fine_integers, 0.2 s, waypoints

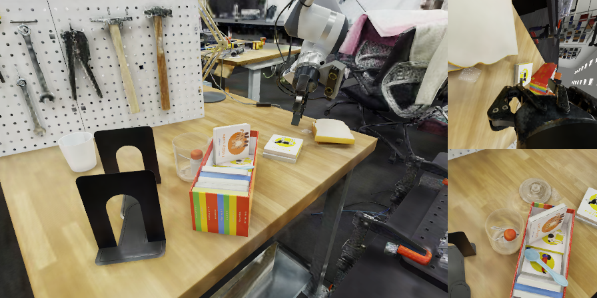R 509 -105 88, -33 76 -56, -28 48 83, 68. Camera 120 523 382, 65 -58 -49, -67 -74 -1
50891,-10546,8832,6178,-25599,-13832,6818

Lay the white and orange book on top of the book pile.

51243,-9321,12842,9076,-25816,-11984,6827
